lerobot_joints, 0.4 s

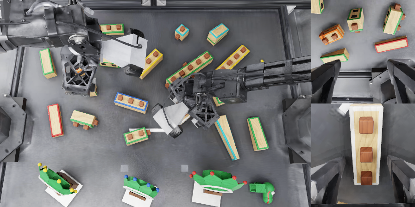R joints -9 17 26 -1 46 -50, 57 -97 18, -1 2 -100, 75 66 0, 49. L joints 11 -1 4 7 96 16, 89 152 237, 7 18 -98, -100 7 -6, 56. Camera -156 -1 806, 29 0 -96, 0 -100 0
{"right_j1.pos": -9.1, "right_j2.pos": 16.5, "right_j3.pos": 25.7, "right_j4.pos": -0.8, "right_j5.pos": 46.2, "right_j6.pos": -49.6, "right_grip.pos": 86, "left_j1.pos": 11.4, "left_j2.pos": -0.9, "left_j3.pos": 3.5, "left_j4.pos": 6.7, "left_j5.pos": 96.0, "left_j6.pos": 15.8, "left_grip.pos": 98}

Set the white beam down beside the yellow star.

{"right_j1.pos": -9.5, "right_j2.pos": 16.4, "right_j3.pos": 26.7, "right_j4.pos": -1.1, "right_j5.pos": 45.9, "right_j6.pos": -48.8, "right_grip.pos": 81, "left_j1.pos": 11.4, "left_j2.pos": -0.9, "left_j3.pos": 3.5, "left_j4.pos": 6.7, "left_j5.pos": 96.0, "left_j6.pos": 15.8, "left_grip.pos": 100}
